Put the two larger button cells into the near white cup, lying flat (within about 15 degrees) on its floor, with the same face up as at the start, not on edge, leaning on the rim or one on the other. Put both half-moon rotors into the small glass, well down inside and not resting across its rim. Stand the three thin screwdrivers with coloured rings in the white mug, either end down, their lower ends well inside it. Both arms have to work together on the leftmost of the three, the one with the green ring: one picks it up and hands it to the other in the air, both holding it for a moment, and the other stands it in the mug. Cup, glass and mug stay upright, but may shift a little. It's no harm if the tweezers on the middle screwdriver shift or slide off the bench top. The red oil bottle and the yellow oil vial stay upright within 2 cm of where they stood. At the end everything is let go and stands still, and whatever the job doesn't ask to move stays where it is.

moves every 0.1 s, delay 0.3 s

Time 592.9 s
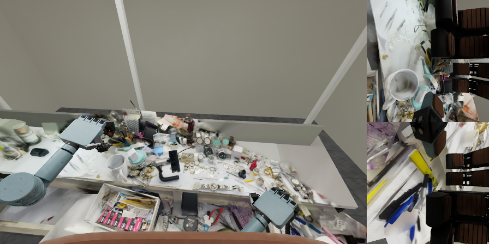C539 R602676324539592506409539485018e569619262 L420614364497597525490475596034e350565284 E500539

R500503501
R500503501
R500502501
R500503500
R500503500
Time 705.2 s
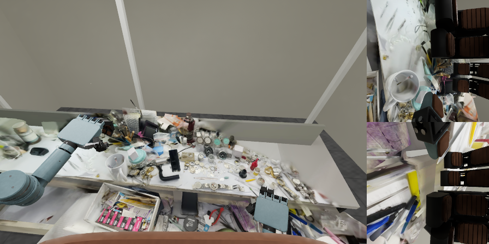C539 R591676328538587532434549443006e597628247 L419612364498597525490475596036e347573277 E500539

R501456501
R501450501
R501470501
R500493501
hold
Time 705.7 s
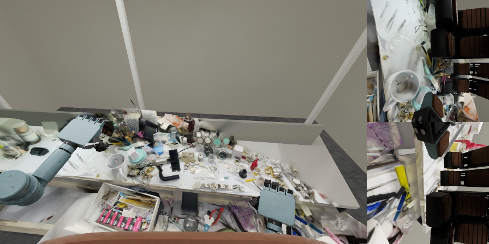C539 R592655329538587532434550443006e612626248 L419612364498597525490475596036e347573277 E500539

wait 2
L504501501e502501502
L516503502500503499500e507506508
L533505502501505497500e515513515
L548507502502507495500e524520521
L563508499503509493500e532525524
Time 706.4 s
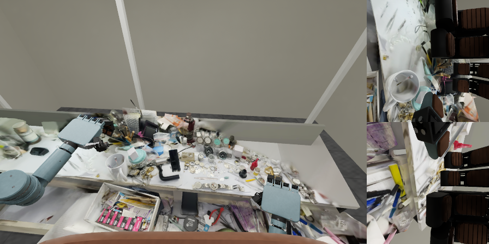C539 R592654329537587533434550444006e615626248 L422612365498597525491475596036e349575279 E500539

L574507495503510492500e540529525
L583505489503511490500e547531523
L588500482503511489500e553532519
L591495475503512488500e556531514
L589489469503512486500e558528508
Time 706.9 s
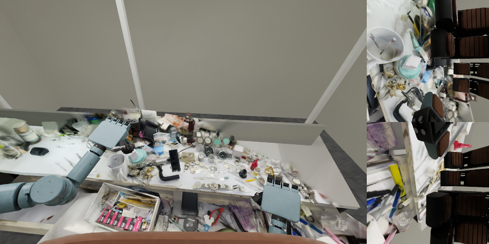C539 R592654329538587532434550444006e615626248 L461615362519594530504469595036e369588290 E500539

L583484465503510487500e558525503
L576480464503509487500e555520498
L565477465502508488500e549515495
L551479469502507490500e540511494
L537482476502505492500e529507494
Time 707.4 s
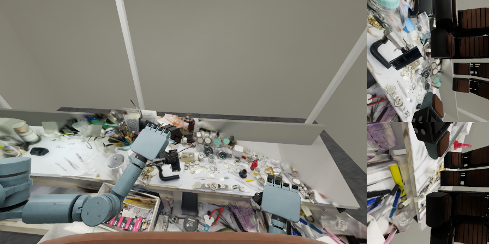C539 R592654329538587532434550444006e615626248 L500607347544585529513462592036e394600294 E500539

L521490486501502496500e518504496
L508496494e507502498
hold
hold
hold
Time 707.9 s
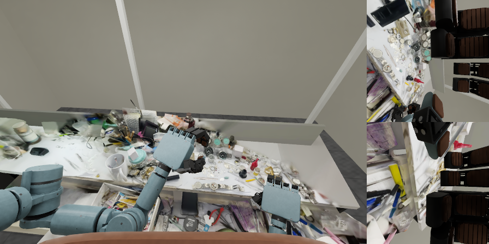C539 R592654329538587532434550444006e615626248 L517600336556579527516458590036e409604292 E500539

hold
R499500501501499500500e500500500
R495499503502498502500e500500502
R490498507503496504500e500499505
R485496511504493505500e501499507
R481494514505490507500e502498508
R476493516505488509500e502498510
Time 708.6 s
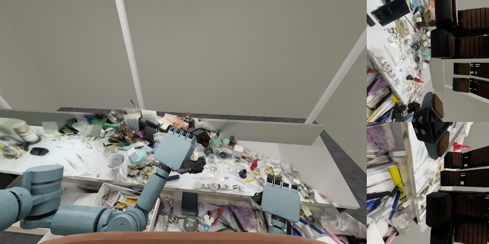C539 R590653330534587536434549443006e615625249 L517600336556579527516458590036e409604291 E500539

R473492516506487509500e501497512
R470490516506486511500e500497514
R467489516506484512500e500496515
R465488516506483512500e500495516
R463487514505482512500e500495516
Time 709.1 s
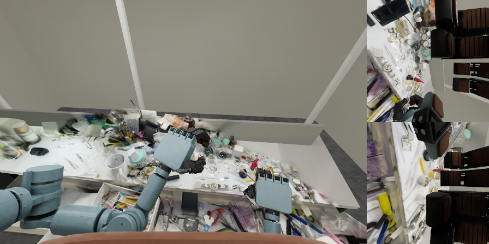C539 R576650339508587549440544433006e615624255 L517600336556579527516458590036e409604291 E500539

R463487511505481513500e501494517
R463486509504480513500e501493518
R464486507503480513500e501492517
R466486504502480513500e501492517
R468487502500480512500e501491517
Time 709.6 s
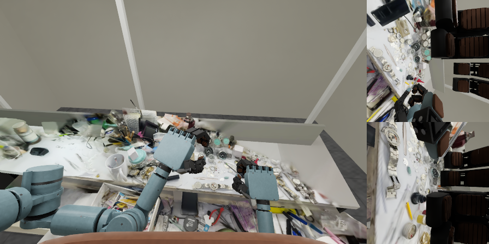C539 R556643345467578553456537418006e616621263 L517600336556579527516458590036e409604291 E500539

R471487500499480512500e501490517
R473488499499481512500e500490517
R476489498498482511500e499491516
R480490497497483510500e501490515
R483491497496484509500e501490514
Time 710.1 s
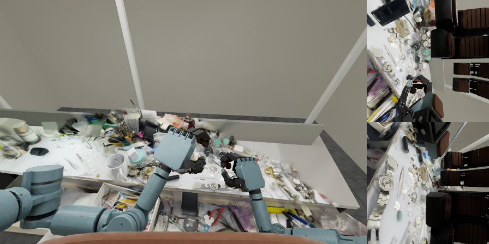C539 R537635346429563530484527405006e616615273 L517600336555579527516458590036e409604291 E500539

R485492497496485508500e501490513
R489492497496486507500e501491512
R491493498496488507500e501491510
R493494498496489506500e500492509
R494496498496490504500e501493508
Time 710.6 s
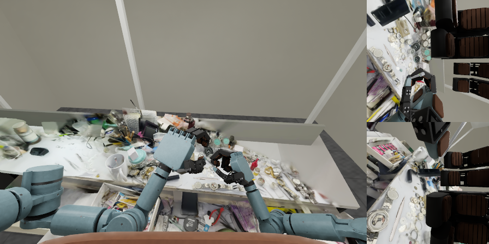C539 R529630344415552505506520402006e616611279 L517600336556579527516458590036e409604291 E500539

R497496499496493504500e501494507
R498497500497495503500e501495505
R498498500498496502500e501497504
R499499500498497501500e501498502
Re501499501
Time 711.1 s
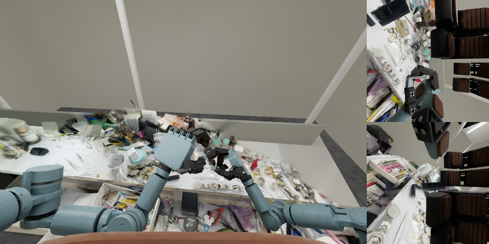C539 R526627343411543487520514403006e617608283 L517600336556579527516458590036e409604291 E500539

hold
hold
hold
hold
L501506503
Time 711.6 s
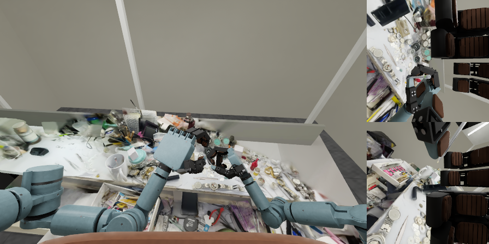C539 R526627343411542484523512403006e617607284 L517600336556579527516458590036e409604291 E500539

L502511506
L502513507
L502512507
L501509505
L502508504
L502509504
L502509504
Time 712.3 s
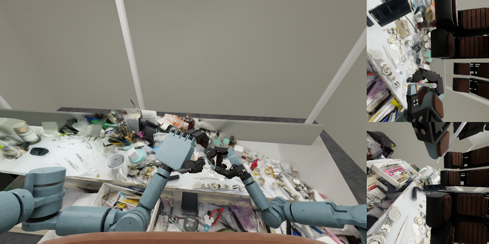C539 R526627343411542484523512403006e617607284 L517605340555579528515458590036e411605290 E500539

L502509504
L502508504
L502506503
L502505501
L503505500
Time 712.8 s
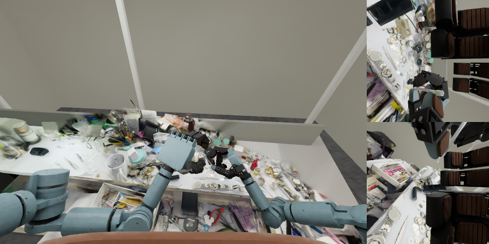C539 R526627343411542484523512403006e617607284 L518609342555579527515458590036e413606289 E500539

L503506500
L502505500
L502504501
L502504501
L502503500
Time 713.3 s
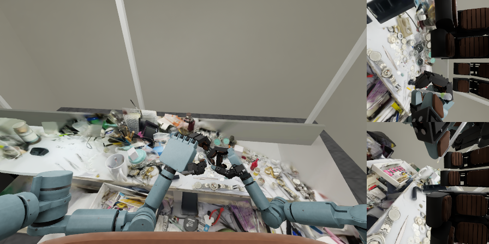C539 R526627343411542484523512403006e617607284 L520612343555579527515458590036e415606288 E500539

L502503500
L501503500
L501503500
L501503500
L501503500
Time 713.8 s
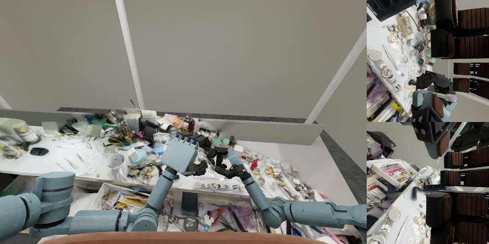C539 R526627343411542484523512403006e617607284 L521614343555579527515458590036e416606288 E500539

L502502500
L502502500
L501502500
L501503500
L501503500
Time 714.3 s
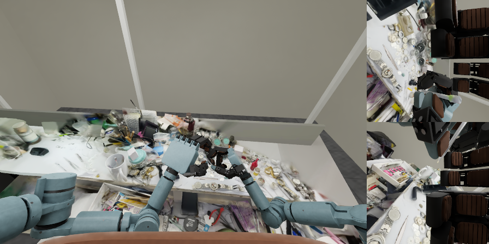C539 R526627343411542484523512403006e617607284 L521615343555579527515458590036e418607287 E500539

L501502500
L501502500
L501503500
hold
hold
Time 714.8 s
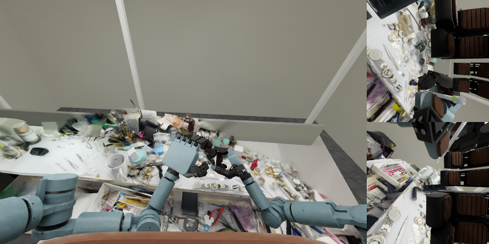C539 R526627343411542484523512403006e617607284 L522616343555579527515458590036e418607287 E500539

hold
hold
L501499501500500500495
L503497502500500500495
L502498501
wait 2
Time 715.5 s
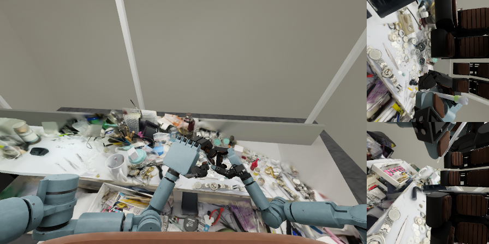C539 R526627343411542484523512403006e617607284 L523616343555579527515458590031e419607286 E500539

hold
L500500500500500500483
L500500500500500500483
hold
hold
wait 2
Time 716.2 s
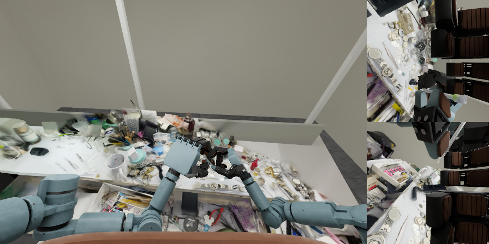C539 R526627343411542484523512403006e617607284 L523616343555579527515458590012e419607286 E500539

L500500500500500500495
L500500500500500500495
hold
hold
hold
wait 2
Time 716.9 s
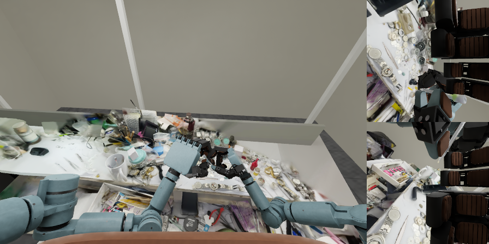C539 R526627343411542484523512403006e617607284 L523616343555579527515458590007e419607286 E500539

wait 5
R500500500500500500519
R500500500500500500519
R500500500500500500509
hold
hold
hold
R500501500501500500507 L497496500
R500501500500500500507 L495492499
L494491500
L496495500
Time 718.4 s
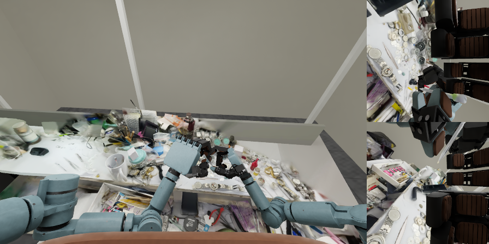C539 R527627343411542485523513403025e617607284 L523615342556579527515458590006e419607287 E500539

R500500500501500500540 L497495500
R500500500500500500540 L496494500
R500501500500500500540 L496493500
R500501500500500500536 L496494499
R500500500500500500522 L496494499
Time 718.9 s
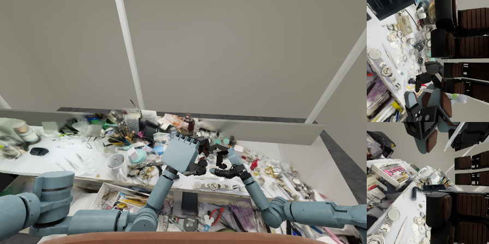C539 R526627343411542484523512403065e617607284 L521611342556579527515458590006e415606288 E500539

R500500500500500500506 L497495500
L497496500
L497496500
L498496500
L498497500
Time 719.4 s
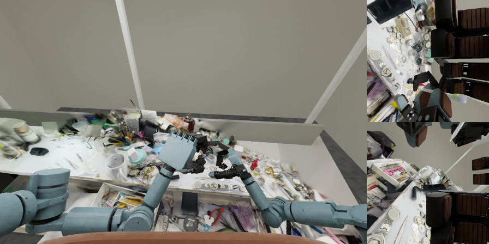C539 R527627343411542485523512403099e617607284 L519608342556579527515458590006e413605290 E500539

L498497500
L499497500
L499498500
hold
L499499500
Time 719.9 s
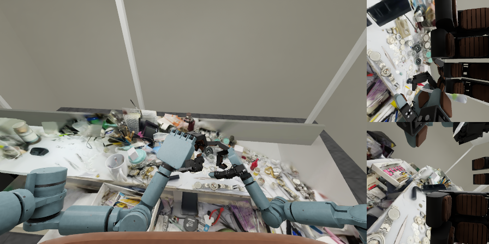C539 R527627343411542485523512403099e617607284 L518606342556579527515458590006e411605290 E500539

L500498500
L500498500
L500498500
L500498500
L500498500
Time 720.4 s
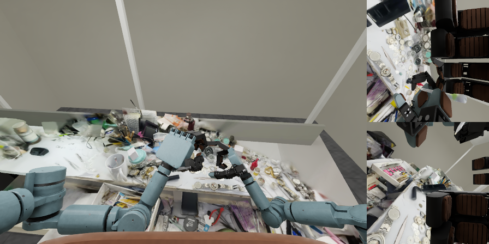C539 R527627343411542485523512403099e617607284 L518605342556579527515458590006e411604291 E500539

L500498500
L500497500
L500498500
L500498500
hold
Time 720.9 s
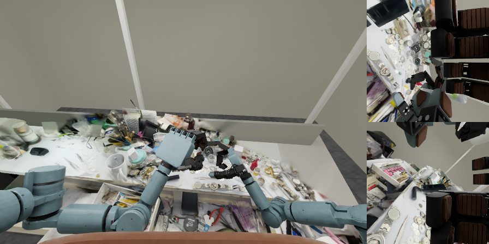C539 R527627343411542485523512403099e617607284 L518604342556579527515458590006e411604291 E500539

hold
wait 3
L493499503e494497503
L477498511500498503500e480490510
L456496518499494506500e464480516
L439494521499492508500e452470518
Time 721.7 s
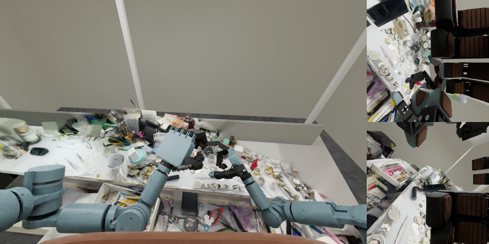C539 R527627343411542485523512403099e617607284 L515603343555579527515459590006e404600294 E500539

L429493520498492510500e445462515
L425493516496491511500e444458509
L430493510496490510500e451460503
L443495504497492508500e462467498
L464497500498495506500e476480497
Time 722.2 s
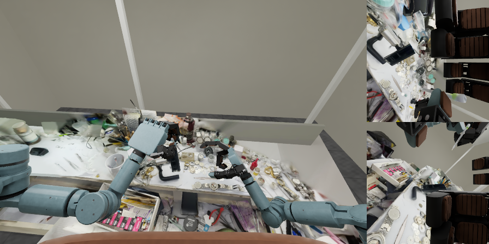C539 R527627343411542485523512403099e617607284 L485601352538588530509465593006e387588299 E500539

L486498500499498503500e490492498
L498499500
hold
hold
hold
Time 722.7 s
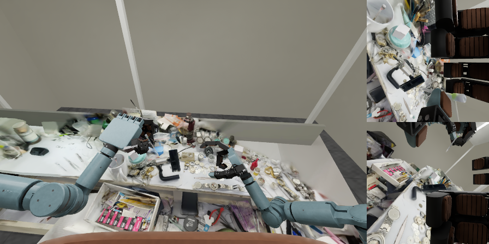C539 R527627343411542485523512403099e617607284 L468600353527592529504468595006e371577298 E500539

L490505504500499501500e494500497
L464515514499495506500e479495490
L433525523498491512500e462488480
L411528525497488514500e454483471
L403527520495487513500e455481466
L414522511495489511500e463483468
L443513505497492507500e478489478
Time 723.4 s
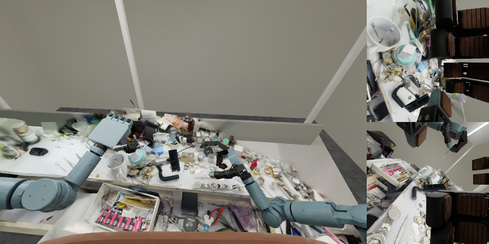C539 R527627343411542485523512403099e617607284 L444609361511595529498471596006e362574292 E500539

L477505502499497502500e492497491
L496501500
hold
hold
hold
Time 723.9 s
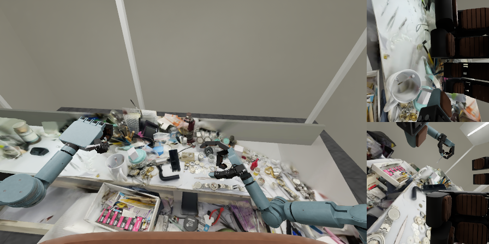C539 R527627343411542485523512403099e617607284 L420615364498597525490475596006e350570283 E500539

L499507502e502505502
L496524507500498500500e507515505
L495546508e514528508
L498560504e518537506
L501563497e519540502
L503555491499501501500e517535499
L504536491e511523498
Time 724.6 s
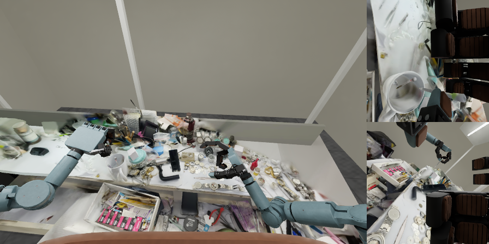C539 R527627343411542485523512403099e617607284 L418633367498597526488474596006e354578284 E500539

L502515496e505510499
L501504499
hold
hold
hold
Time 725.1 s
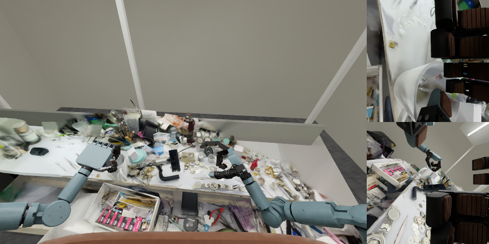C539 R527627343411542485523512403099e617607284 L419647364497597524489476596006e359588284 E500539

L500500500500500500531
L500500500500500500531
L500500500500500500514
hold
hold
hold
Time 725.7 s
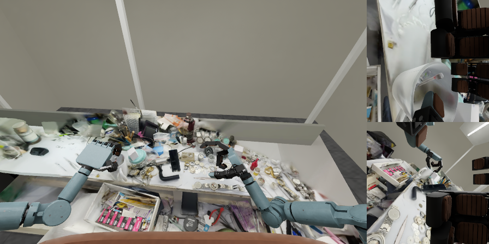C539 R527627343411542485523512403099e617607284 L419646365497597525489475596031e358588284 E500539

L499480500
L499460500
L499447501
L499443501
L499440502
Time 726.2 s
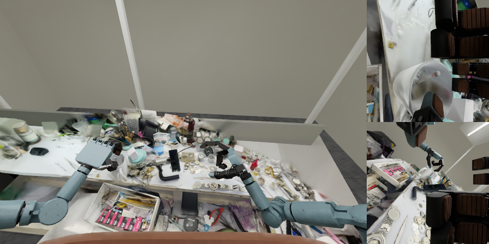C539 R527627343411542485523512403099e617607284 L420638364497597524490476596034e356583283 E500539

L500440501e482475485
L501465501e488491487
L499490501
hold
hold
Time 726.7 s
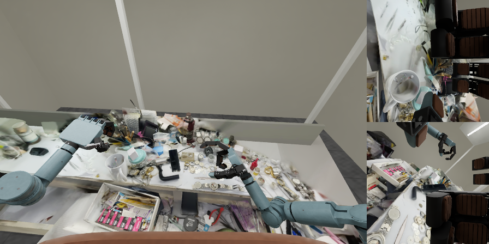C539 R526627343411542484523512403099e617607284 L419611365497597525489474596034e348569281 E500539

hold
R500500501e499501500
R500498503501502500500e498501500
R499497507502505499500e496501501
R499496511502507499500e494501501
R499494515502508499500e492502501
